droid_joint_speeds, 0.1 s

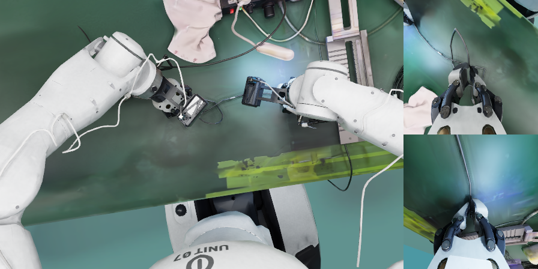R joints -58 -34 34 -109 -44 -16 72, 312 -227 10, 6 12 -99, 90 -44 0, 2. L joints -1 -84 45 -57 78 -44 50, 330 15 60, -53 -42 -74, -61 79 -1, 2. Camera 295 -79 857, -3 11 -99, -25 -96 -9

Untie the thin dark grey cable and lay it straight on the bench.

[-0.01, 0.00, 0.00, -0.01, 0.00, 0.01, 0.01, 1.00, -0.51, 0.63, -0.07, -1.22, -1.07, -0.09, -1.15, 1.00]
